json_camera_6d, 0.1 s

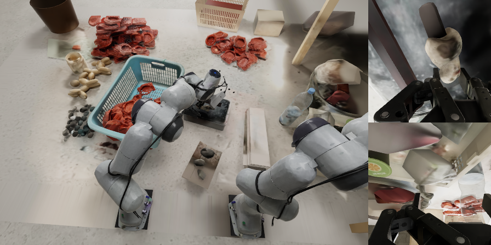R 838 25 1027, 1 -20 98, -100 0 1, 88. L 113 -114 1335, -14 43 89, -63 65 -41, 33. Camera 1167, -1 -53 -85
{"right": {"position": [0.838, 0.025, 1.027], "rotation": [0.006, 0.980, 0.197, -1.000, 0.004, 0.012], "gripper": 0.088}, "left": {"position": [0.113, -0.114, 1.335], "rotation": [0.761, 0.624, -0.179, -0.634, 0.655, -0.411], "gripper": 0.033}}

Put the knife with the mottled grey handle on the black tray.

{"right": {"position": [0.838, 0.025, 1.027], "rotation": [0.006, 0.980, 0.197, -1.000, 0.004, 0.012], "gripper": 0.088}, "left": {"position": [0.115, -0.105, 1.337], "rotation": [0.759, 0.631, -0.158, -0.634, 0.663, -0.397], "gripper": 0.000}}
